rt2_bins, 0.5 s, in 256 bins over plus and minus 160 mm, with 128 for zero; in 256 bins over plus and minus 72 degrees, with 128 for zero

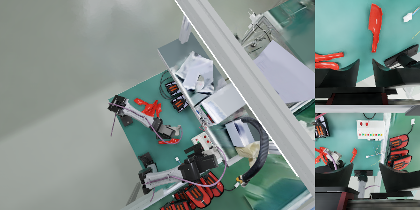R 275 -271 306, 46 1 -89, 1 -100 -1, 87. L 176 -64 86, 17 -29 -94, -46 -87 18, 42. Camera 124 -100 1252, 11 20 -97, 88 -48 0

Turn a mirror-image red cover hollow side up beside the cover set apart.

0 128 128 128 128 128 128 0 121 236 142 120 145 159 132
